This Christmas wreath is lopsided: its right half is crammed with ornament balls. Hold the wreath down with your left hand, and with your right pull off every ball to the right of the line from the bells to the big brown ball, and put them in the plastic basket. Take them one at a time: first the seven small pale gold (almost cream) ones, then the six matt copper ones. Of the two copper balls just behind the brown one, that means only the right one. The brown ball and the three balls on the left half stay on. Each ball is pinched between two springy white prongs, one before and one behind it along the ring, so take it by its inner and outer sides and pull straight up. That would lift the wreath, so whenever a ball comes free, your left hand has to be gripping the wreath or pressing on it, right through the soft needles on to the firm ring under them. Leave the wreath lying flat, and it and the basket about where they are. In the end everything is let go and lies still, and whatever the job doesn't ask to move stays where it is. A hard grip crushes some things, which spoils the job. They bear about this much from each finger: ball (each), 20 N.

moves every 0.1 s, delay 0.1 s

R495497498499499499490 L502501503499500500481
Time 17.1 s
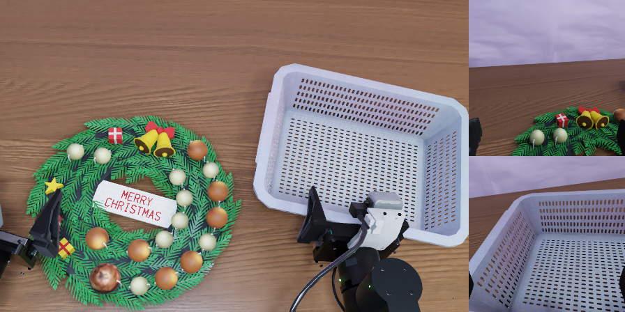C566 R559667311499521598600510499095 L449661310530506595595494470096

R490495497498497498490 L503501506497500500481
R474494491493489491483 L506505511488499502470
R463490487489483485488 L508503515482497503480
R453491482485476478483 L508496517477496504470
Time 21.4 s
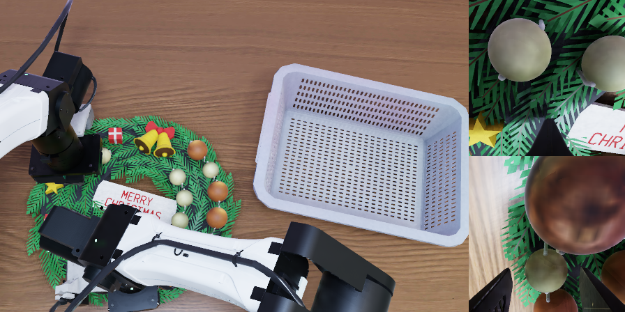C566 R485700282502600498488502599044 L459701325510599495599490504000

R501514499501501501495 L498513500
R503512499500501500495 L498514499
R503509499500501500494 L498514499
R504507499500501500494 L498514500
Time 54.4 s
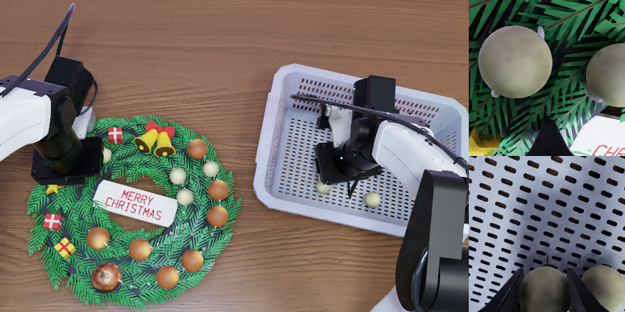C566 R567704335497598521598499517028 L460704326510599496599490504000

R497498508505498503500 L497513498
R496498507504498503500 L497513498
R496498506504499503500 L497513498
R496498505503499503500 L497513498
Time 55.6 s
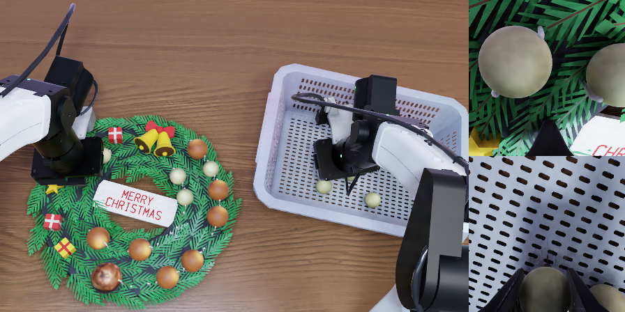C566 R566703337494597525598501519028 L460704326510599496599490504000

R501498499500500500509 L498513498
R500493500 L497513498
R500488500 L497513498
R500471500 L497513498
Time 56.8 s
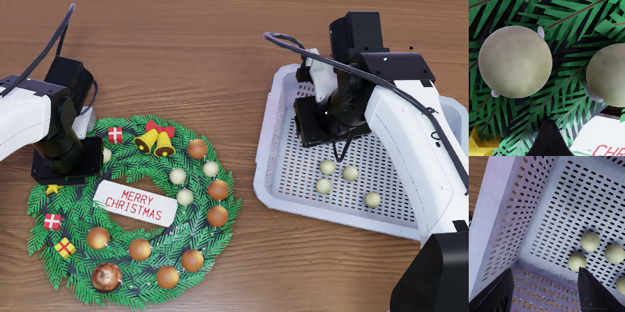C566 R547671336492597521598503522042 L460704326510599496599490504000

R430498466482513495500 L497513498
R432512470484513494500 L497513498
R433519473486513494500 L498513498
R442530478491512495500 L498513498
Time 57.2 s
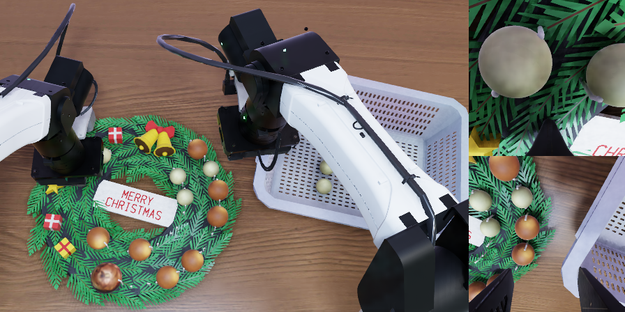C566 R520671326495600505598504518042 L460704326510599496599490504000

R450538483494511496500 L498513498
R465540490498509497500 L497513498
R475542495499508498500 L497513498
R486534498500506498500 L497513498
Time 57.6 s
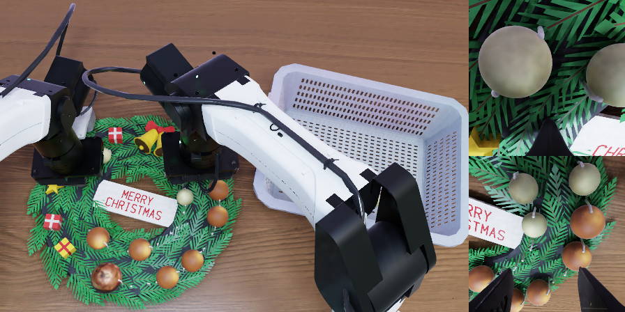C566 R505683320499600498599502513042 L460704326510599496599490504000

R491524501501504499500 L498513498
R494513502502503499500 L498513498
R496506500 L497513498
R498504499 L497513498
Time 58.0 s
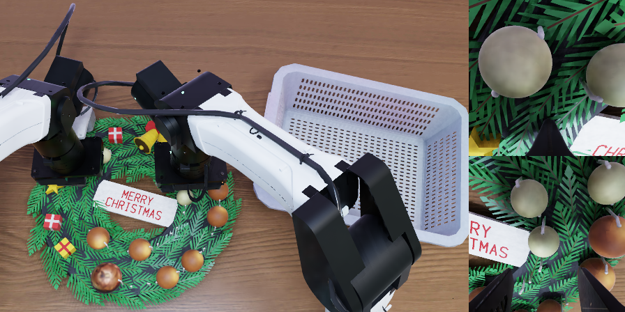C566 R502690320498600498600502509042 L460704326510599496599490504000

R499504497 L497513498
R500504496499500497500 L498513498
R501504496499500497500 L497513498
R501504496499500497500 L497513498
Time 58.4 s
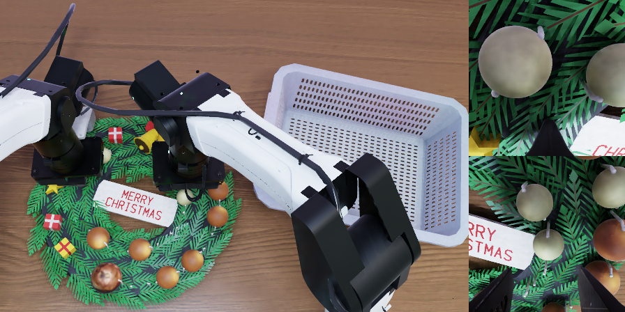C566 R501690320497600499600503509042 L460704326510599496599490504000

R503503498 L497513498
R503502499 L498513498
R504500499 L498513498
R503500499 L498513498
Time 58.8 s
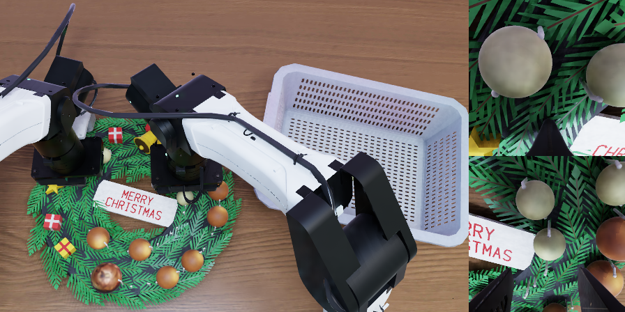C566 R501691320499600499600501508042 L460704326510599496599490504000

L497513498
L497513498
L497513498
L498513498
R500506500 L498513498
R499512500 L498513498
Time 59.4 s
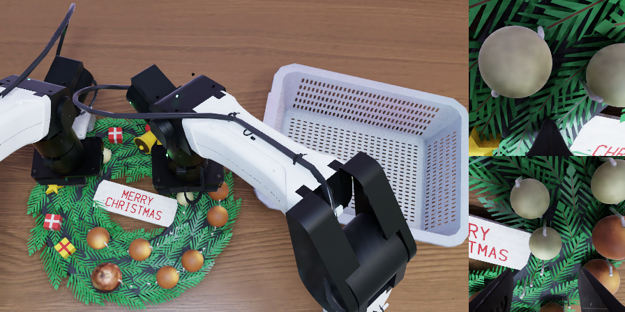C566 R502691319500600498600500508042 L460704326510599496599490504000

R499522501 L497513498
R497530503 L497513498
R495530505 L497513498
R494526507502500502500 L498513498
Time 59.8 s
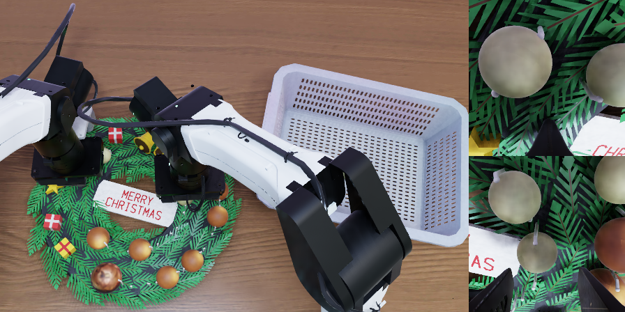C566 R503698317502600496600498508042 L460704326510599496599490504000

R493516509503500503495 L498513498
R494510508503500503495 L497513498
R495505506503500502494 L497513498
R496502505502500502494 L497513498
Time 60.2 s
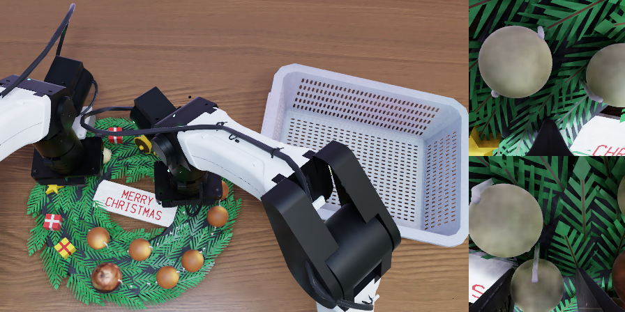C566 R503704318502600497600499508038 L460704326510599496599490504000

R496501505502500502494 L498513498
R497501504502500501494 L497513498
R498501503501500501494 L497513498
R499501502501500501494 L497513498
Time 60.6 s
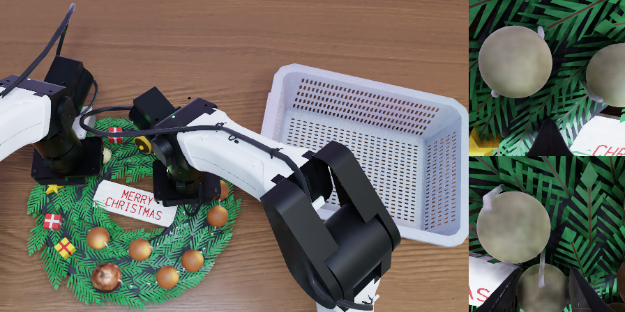C566 R502704319500600498600500509029 L460704326510599496599490504000

R500501502500500500494 L498513498
R500501502500500500494 L498513498
R500501501500500500495 L497513498
R500501501500500500495 L497513498
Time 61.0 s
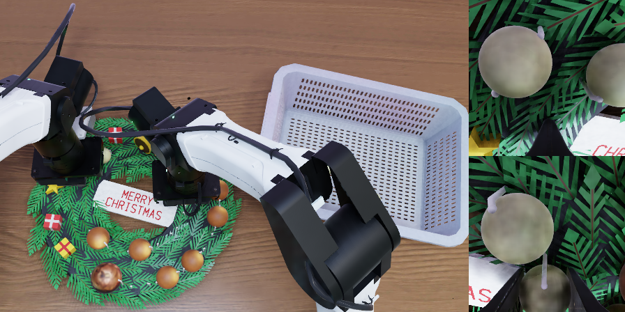C566 R502704319500600498600500509028 L460704326510599496599490504000

R499496499500500500507 L497513498
R499492498 L498513498
R499478498 L498513498
R500465498 L498513498
R504444499 L497513498
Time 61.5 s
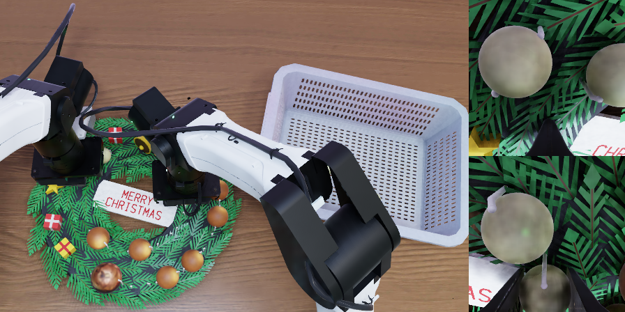C566 R502703319501600498600499509028 L460704326510599496599490504000

R508425500501499501500 L497513498
R522411503504496503500 L497513498
R536405504505493503500 L497513498
R561420502503490502500 L498513498
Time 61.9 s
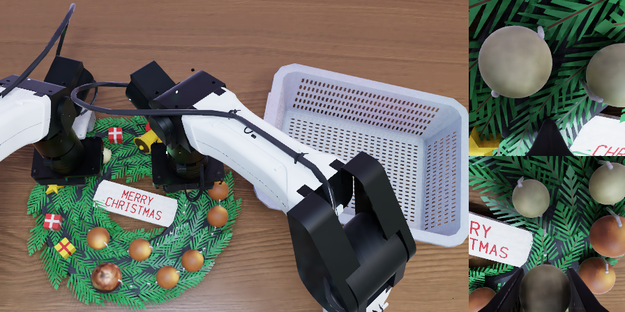C566 R505683321499600500599501511028 L460704326510599496599490504000

R576437501502487500500 L498513498
R585460500502483499500 L498513498
R586474500502480500500 L497513498
R585486500503477500500 L497513498
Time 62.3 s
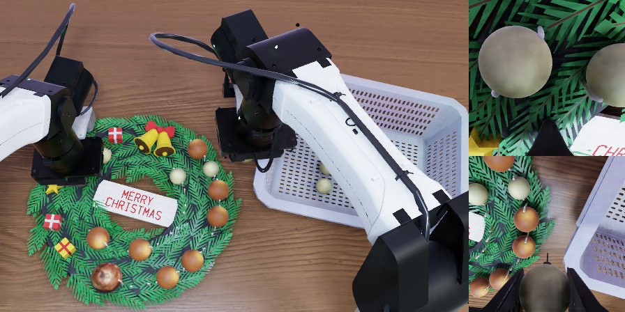C566 R531669326498600503599501517028 L460704326510599496599490504000

R583491502504475501500 L497513498
R579496505506473503500 L498513498
R576500509508473503500 L498513498
R570510510509474504500 L497513498
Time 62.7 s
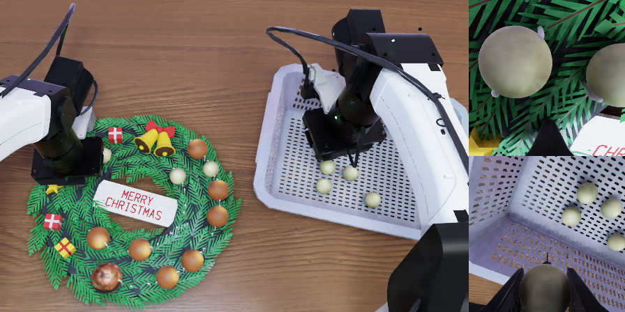C566 R562671328498600503595501531028 L460704326510599496599490504000

R566520512509474504500 L497513498
R554538512507477504500 L497513498
R544552513506480504500 L498513498
R526555513506484503500 L497513498
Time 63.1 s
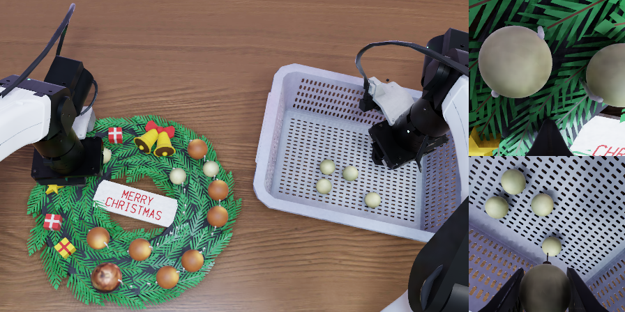C566 R584683329495600504589502545028 L460704326510599496599490504000

R515551514507487503500 L497513498
R506540515509491502500 L497513498
R502533515509494502500 L498513498
R500521513508496502500 L498513498
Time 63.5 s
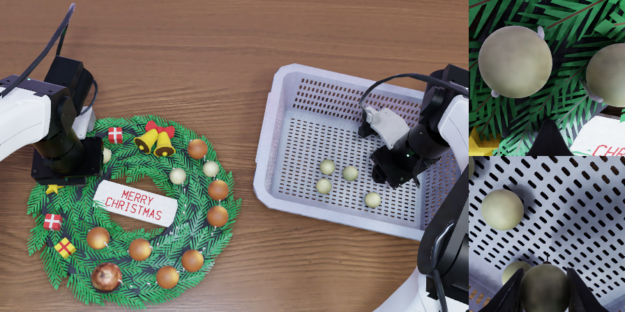C566 R588698329494600504585503552028 L460704326510599496599490504000

R500512512507498502500 L498513498
R499504510506499502500 L497513498
R498499507505499503500 L497513498
R496498504503499503500 L497513498
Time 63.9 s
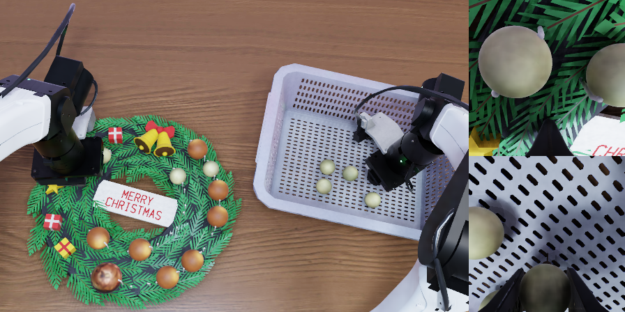C566 R589704332495600508584500554028 L460704326510599496599490504000

R495497502502499504500 L497513498
R495497501502499504500 L498513498
R495498501502499504500 L498513498
R496498500501499503500 L498513498
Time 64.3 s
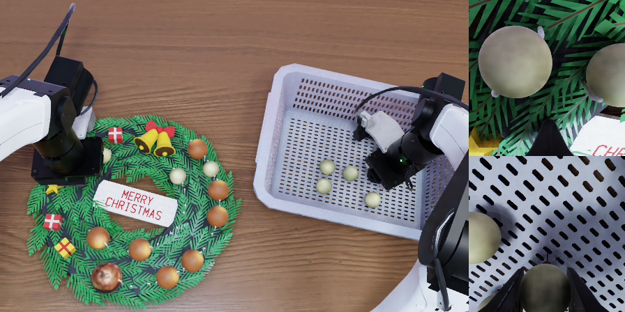C566 R588704332494599509584500554028 L460704326510599496599490504000

R497498500 L497513498
R498498500 L497513498
R499498500 L497513498
R500498499 L497513498
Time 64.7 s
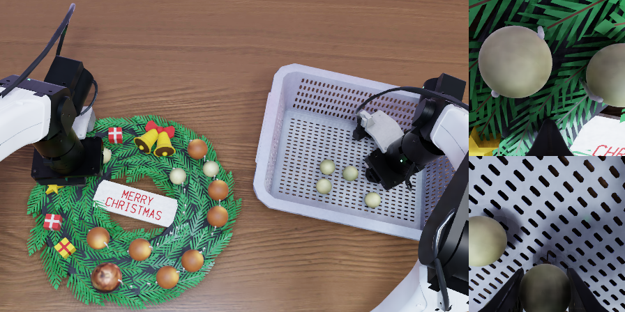C566 R588704333492599510583501555028 L460704326510599496599490504000

R500498499 L497513498
R500498500 L498513498
L498513498
R501498500 L498513498
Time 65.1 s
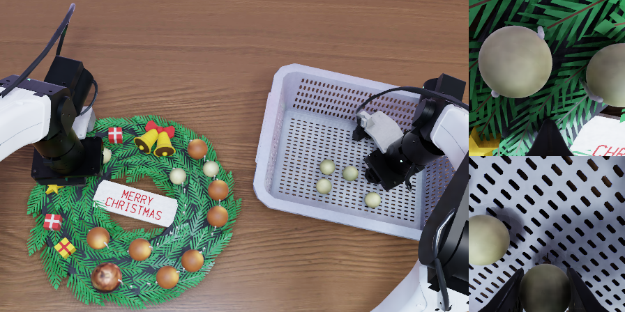C566 R587704332491599509583502555028 L460704326510599496599490504000

R501498501 L497513498
R501498501 L497513498
R501497501501500500514 L497513498
R501497501501500500509 L497513498
R501491501 L498513498
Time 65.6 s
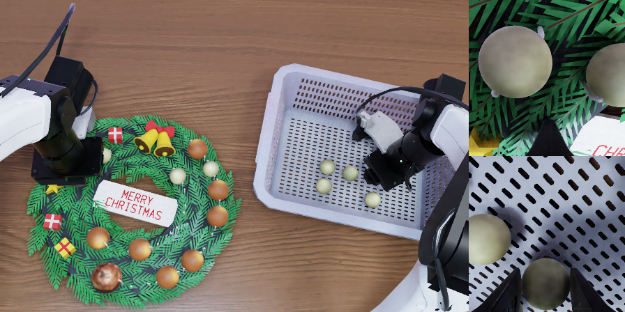C566 R587704332491599509583502555035 L460704326510599496599490504000

R501485501 L498513498
R498466501 L498513498
R496447502 L497513498
R483428503501500497500 L497513498
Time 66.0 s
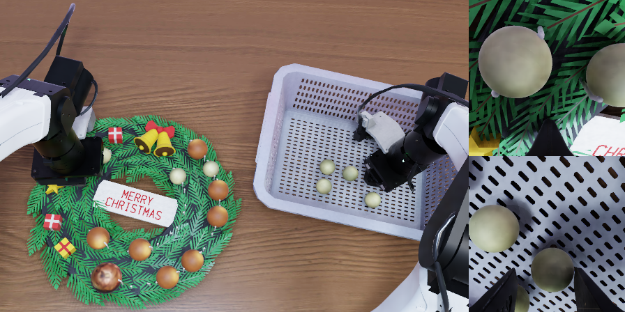C566 R587700331491599508584504555037 L460704326510599496599490504000

R468420500499500497500 L497513498
R445429496495500495506 L497513498
R429442491491501494506 L497513498
R420461488487504491500 L498512498
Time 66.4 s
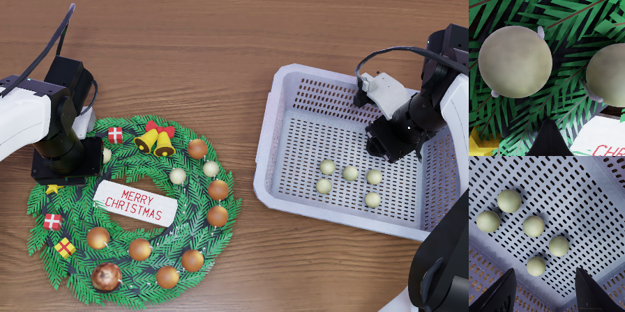C566 R576676335494599512581498558041 L460704326510599496599490504000

R420473489486506489500 L498513498
R421485492487508487500 L498513498
R422498496487509486500 L497513498
R424515497488510486500 L497513498
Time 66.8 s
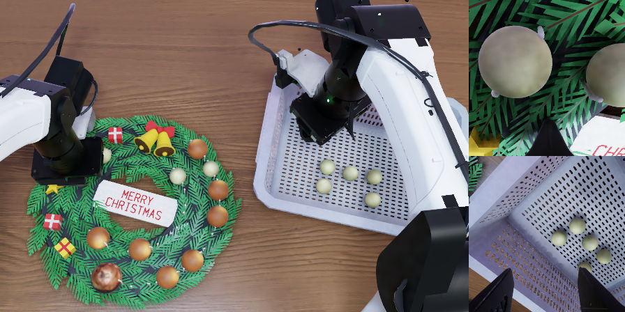C566 R542664334502600502578497562042 L460704326510599496599490504000

R426524498489510486500 L497513498
R437540499492510488500 L498513498
R446551501495509489500 L498513498
R466556501498508492500 L497513498
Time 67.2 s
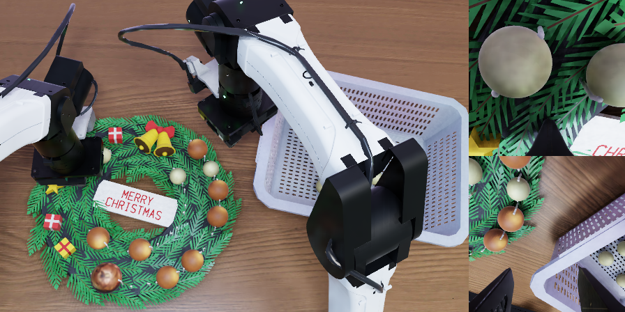C566 R519673333511599492579496561042 L460704326510599496599490504000

R476554506501506494500 L497513498
R487542508503505496500 L497513498
R492534507503503497500 L498513498
R495523506503502497500 L497513498
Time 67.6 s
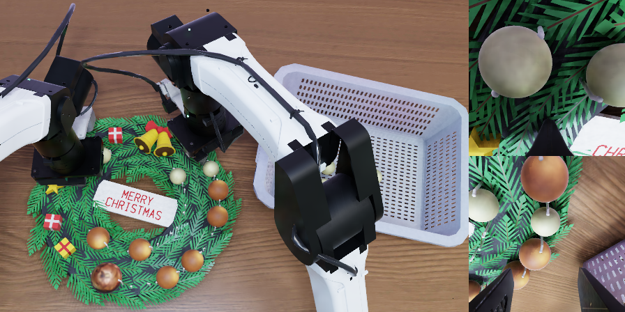C566 R512686332514598489582494557042 L460704326510599496599490504000

R497516504502500497500 L497513498
R498513503501500497500 L497513498
R500512501501500496500 L498513498
R500512500500500496500 L498513498
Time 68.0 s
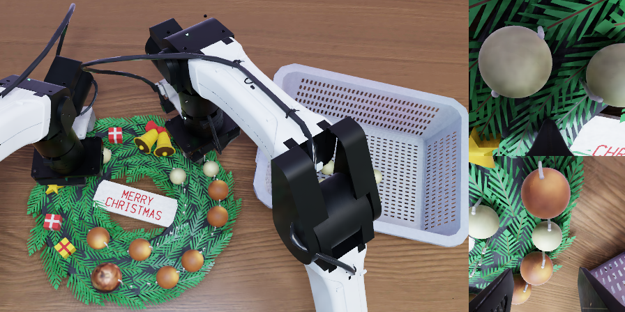C566 R511688333513599491583494556042 L460704326510599496599490504000

R501512499500500496500 L497513498
R501510499499499496500 L497513498
R501507499500500497500 L497513498
R501503500 L498513498
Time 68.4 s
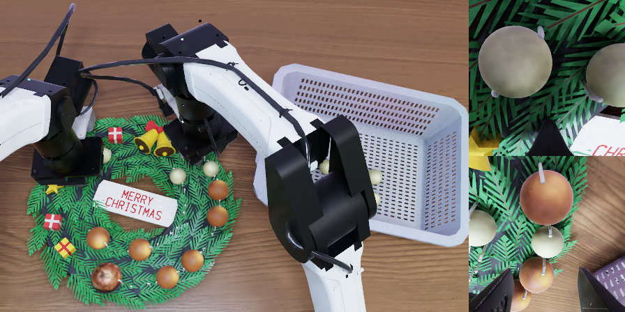C566 R511691333517598490582492556042 L460704326510599496599490504000

L498513498
L498513498
L497513498
L497513498
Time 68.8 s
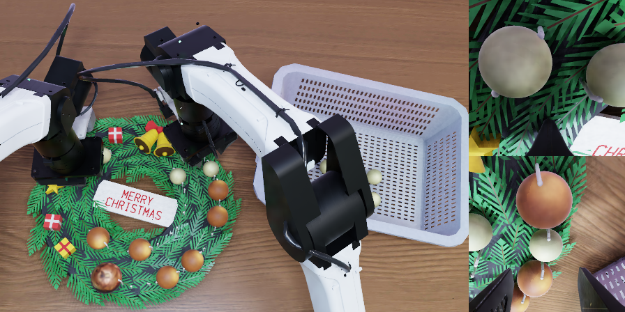C566 R511692333517598491583491556042 L460704326510599496599490504000

L497513498
L497513498
L497513498
R499498500 L497513498
L498513498
R500504500 L498513498
R501510499 L498513498
R503521498 L497513498
R504527499 L497513498
R503526502 L497513498
R501522505 L498513498
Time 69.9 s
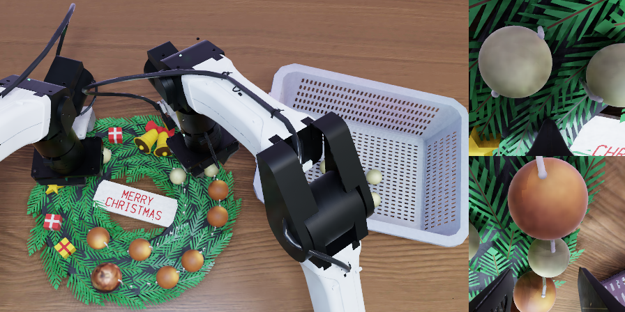C566 R513700330519598489582491556042 L460704326510599496599490504000

R500516507502499502495 L497513498
R500512507502499502495 L497513498
R500508505501500501494 L497513498
R501506503500500500494 L498513498
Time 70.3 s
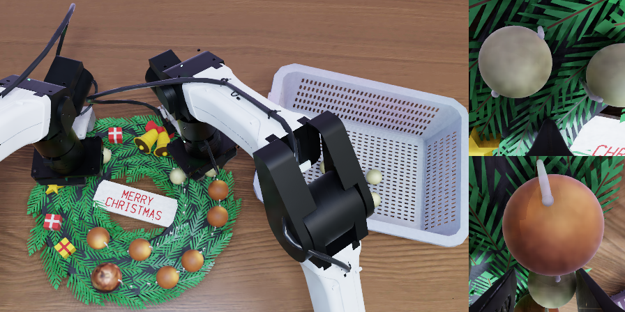C566 R512703331517598492583491556037 L460704326510599496599490504000

R502505502499499500494 L498513498
R502505502499500500494 L497513498
R501505501499500501494 L497513498
R500505500498499501494 L497513498
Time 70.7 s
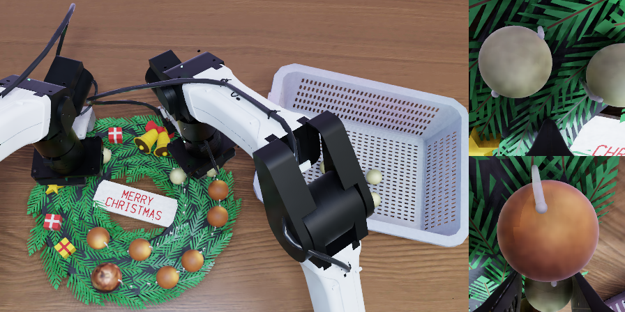C566 R513703332518598492582489556030 L460704326510599496599490504000

R499505500498499501494 L498513498
R499504499498500501494 L498513498
R499504499499500501495 L497513498
R499504499499500501495 L497513498
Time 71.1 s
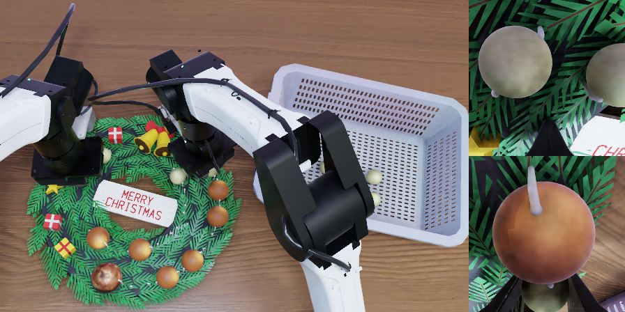C566 R513703332518598493582489557027 L460704326510599496599490504000

R499499498499500501507 L497513498
R499494496 L498513498
R499480496 L498513498
R499466496 L498513498
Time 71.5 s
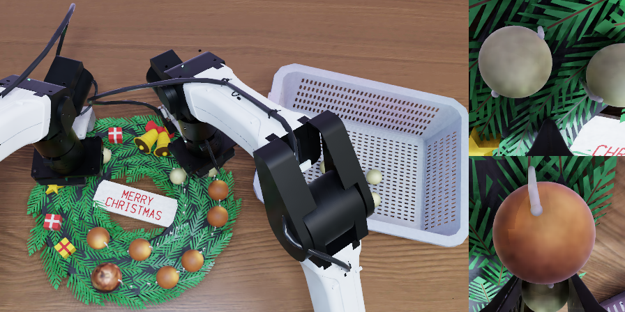C566 R513703332518598492582489557027 L460704326510599496599490504000

R501443496 L497513498
R503423496500498500500 L497513498
R518408498503495501500 L497513498
R534400495504491501500 L497513498
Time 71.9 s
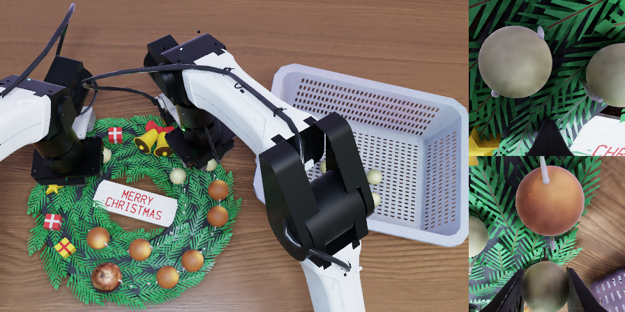C566 R511690333516598490581493558027 L460704326510599496599490504000

R562409489504488501500 L497513498
R580422487504485501500 L498513498
R592446485504481500500 L498513498
R595465485504477500500 L498513498
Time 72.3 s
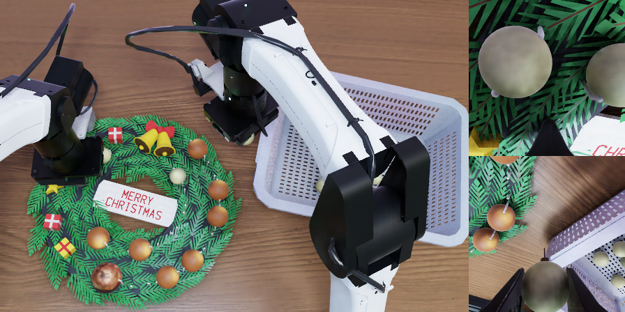C566 R532669333511599494576496564027 L460704326510599496599490504000

R592480487505473500500 L497513498
R589486493508471501500 L497513498
R586491497510470501500 L497513498
R585495499511470501500 L497513498
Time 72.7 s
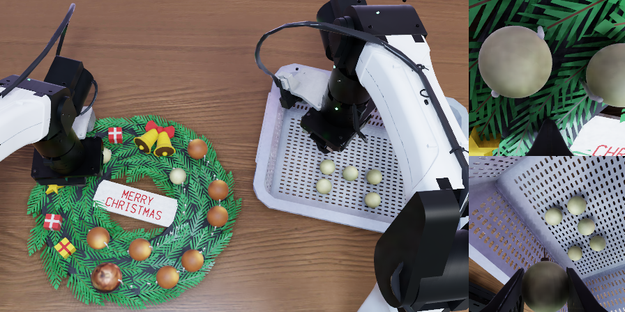C566 R563669330508600495564499577027 L460704326510599496599490504000

R579508500510471501500 L498513498
R574518501510472501500 L498513498
R560533503510474501500 L498513498
R550545506509477500500 L497513498
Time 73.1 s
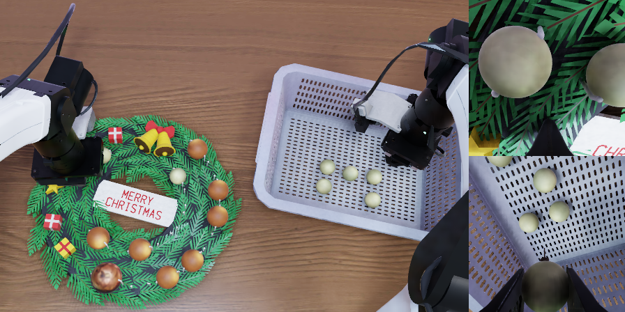C566 R590677328503600501548497588027 L460704326510599496599490504000

R533553509507482499500 L497513498
R522553511506487498500 L497513498
R512541514507491497500 L497513498
R508531514508495496500 L497513498
